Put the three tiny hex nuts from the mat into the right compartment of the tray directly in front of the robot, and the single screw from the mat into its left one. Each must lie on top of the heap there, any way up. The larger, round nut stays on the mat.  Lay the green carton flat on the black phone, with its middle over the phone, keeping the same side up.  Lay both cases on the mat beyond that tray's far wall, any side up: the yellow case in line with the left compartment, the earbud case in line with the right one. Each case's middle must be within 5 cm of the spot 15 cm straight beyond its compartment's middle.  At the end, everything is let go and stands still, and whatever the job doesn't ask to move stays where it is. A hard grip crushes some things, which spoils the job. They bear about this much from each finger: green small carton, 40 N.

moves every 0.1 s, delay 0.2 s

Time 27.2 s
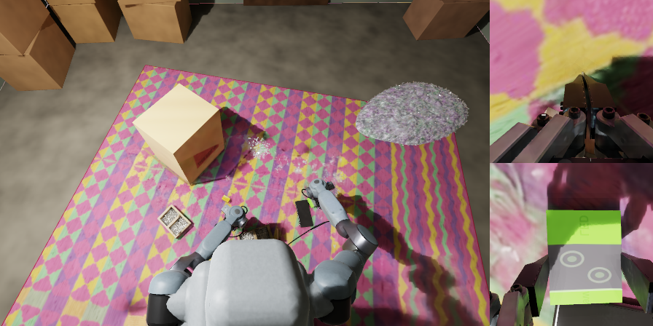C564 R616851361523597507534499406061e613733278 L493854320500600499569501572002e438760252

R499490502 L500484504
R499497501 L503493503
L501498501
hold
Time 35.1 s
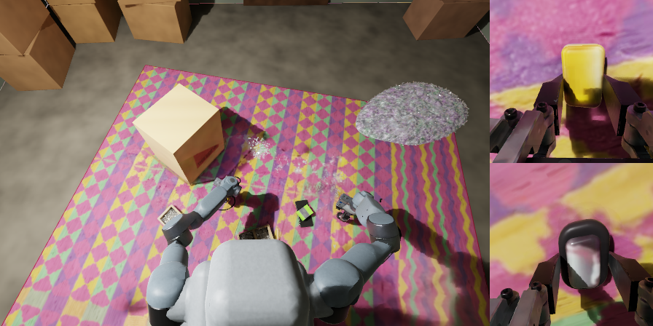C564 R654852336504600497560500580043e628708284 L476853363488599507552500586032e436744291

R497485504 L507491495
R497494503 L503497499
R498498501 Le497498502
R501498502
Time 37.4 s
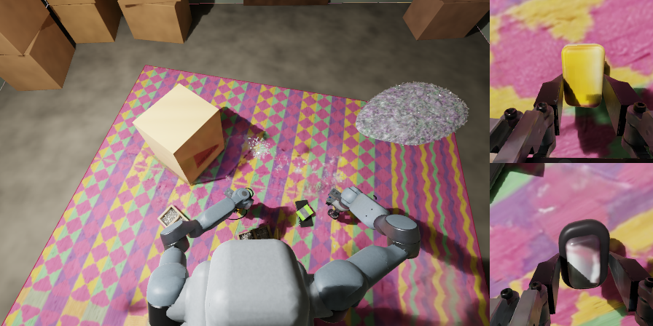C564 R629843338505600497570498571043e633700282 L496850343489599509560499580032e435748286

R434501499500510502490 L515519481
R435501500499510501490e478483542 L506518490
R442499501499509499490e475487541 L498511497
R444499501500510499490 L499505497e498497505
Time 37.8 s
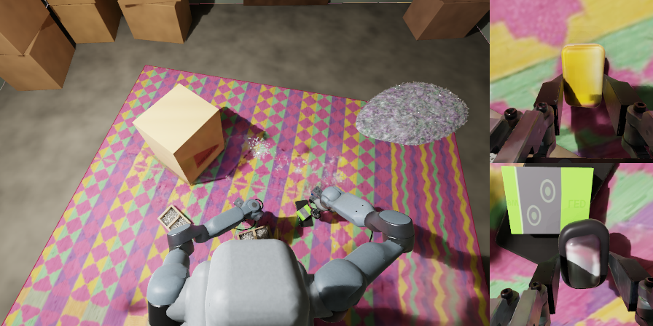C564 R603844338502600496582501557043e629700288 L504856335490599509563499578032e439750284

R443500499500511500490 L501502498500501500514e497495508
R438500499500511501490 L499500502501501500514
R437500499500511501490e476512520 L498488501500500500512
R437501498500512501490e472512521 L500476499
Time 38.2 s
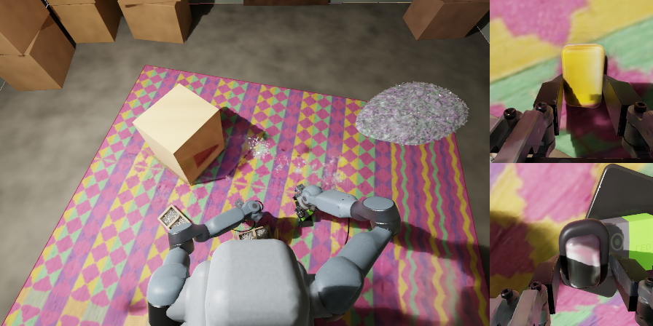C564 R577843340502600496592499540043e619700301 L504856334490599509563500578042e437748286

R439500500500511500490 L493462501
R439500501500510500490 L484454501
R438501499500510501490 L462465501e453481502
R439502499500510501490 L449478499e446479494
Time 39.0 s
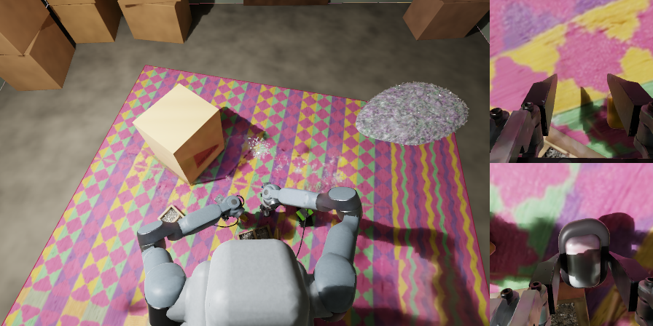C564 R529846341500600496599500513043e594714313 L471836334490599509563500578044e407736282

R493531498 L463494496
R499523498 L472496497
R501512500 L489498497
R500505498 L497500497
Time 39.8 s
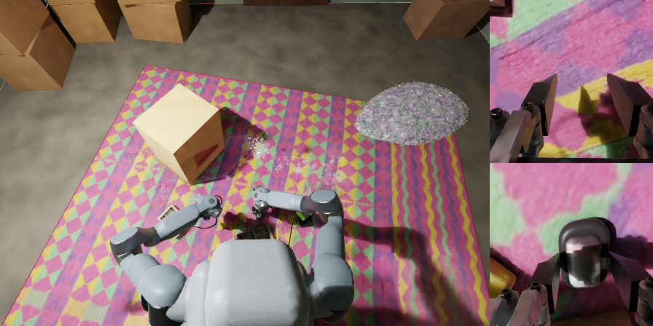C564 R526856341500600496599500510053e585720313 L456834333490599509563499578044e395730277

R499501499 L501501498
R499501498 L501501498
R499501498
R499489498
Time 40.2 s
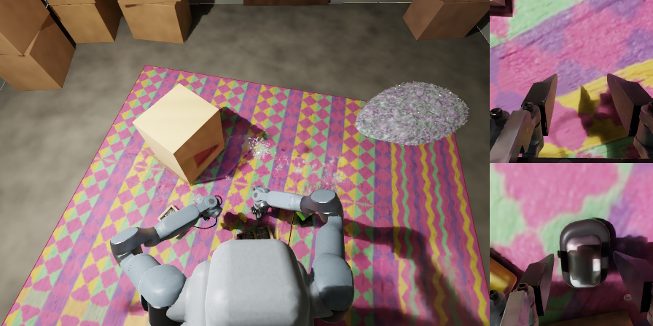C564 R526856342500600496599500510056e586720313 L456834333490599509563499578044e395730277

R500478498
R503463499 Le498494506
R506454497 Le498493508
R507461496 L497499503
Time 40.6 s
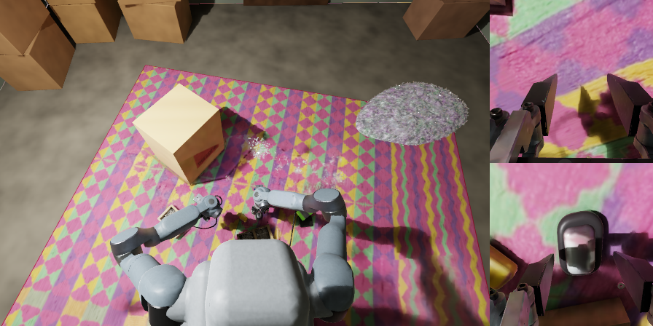C564 R527849340501600496599499510056e590716313 L457835332491599508563500578044e395730277

R506472495 L497499502
R503486495 L498500502
R499495499 L498500502
R497499500 L499500502
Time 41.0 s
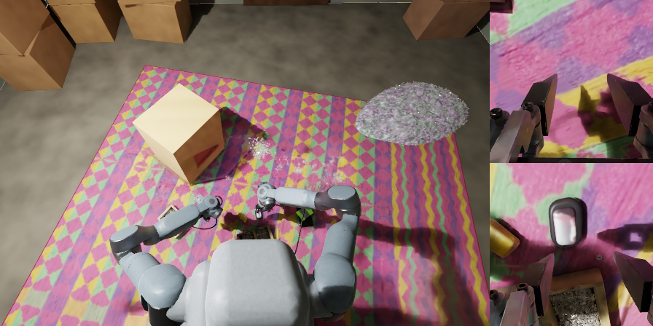C564 R531837339501600496599499511056e598709313 L457835333490599508563500578044e395728278

L499499502
L499499502
hold
hold
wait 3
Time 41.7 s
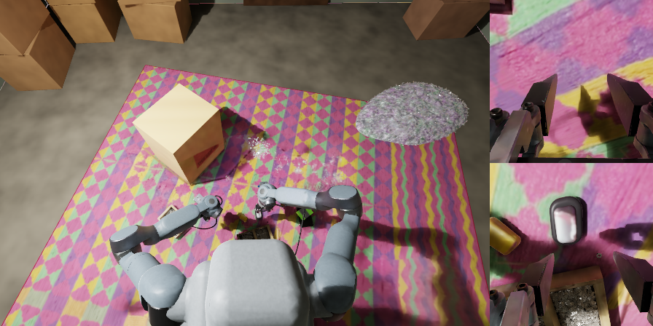C564 R531837339501600496599500511056e598709313 L457834333490599508563499578044e395728278

hold
hold
hold
hold
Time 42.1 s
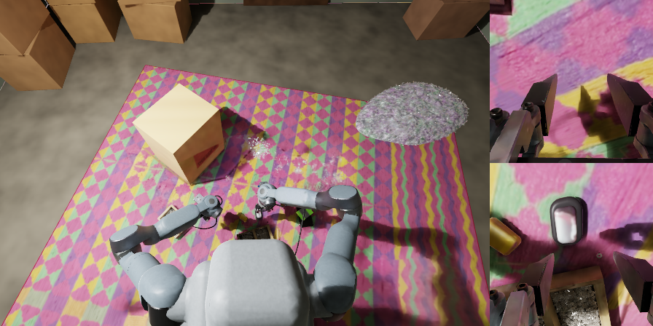C564 R530837339501600496599500510056e598709313 L457834333490599509563499578044e395728278

hold
hold
hold
hold
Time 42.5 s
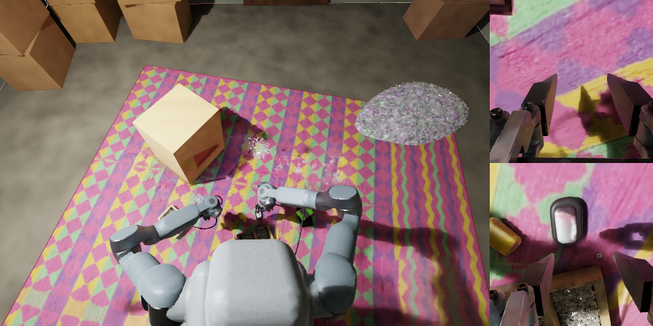C564 R530837339500600496599500510056e598709313 L457834333490599509563499578044e395728278

hold
hold
hold
hold
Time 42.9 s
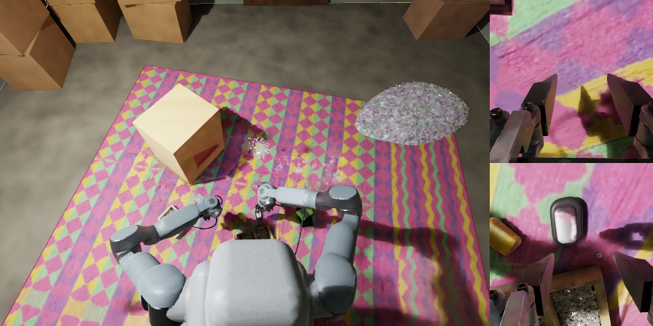C564 R530837339500600496599500510056e598709313 L457834333490599509563499578044e395728278

done
